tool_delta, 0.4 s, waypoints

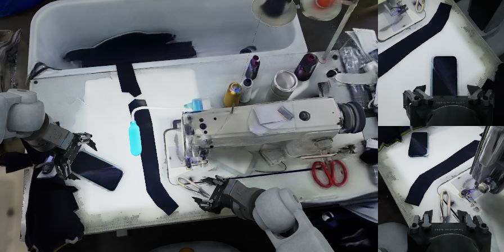R 27 1042 203, -56 77 32, 49 0 87, 53. L -281 1003 264, 27 95 -12, -42 1 -91, 89. Camera 1075, 0 94 35, 100 0 0

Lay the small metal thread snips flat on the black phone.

R499499501500500501499 L494531456503503491501
